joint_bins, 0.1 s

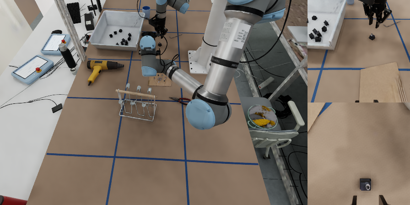R joints 29 -68 111 -93 109 23, 364 -203 94, 0 0 -100, 71 -70 0, 37. L joints -46 -107 -102 -146 -135 4, 430 187 222, 0 -64 -77, -100 0 0, 24. Camera 377 1111 1000, 2 -57 -82, -100 -3 0

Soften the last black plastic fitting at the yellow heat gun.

127 128 126 131 128 129 108 128 128 128 128 128 128 68
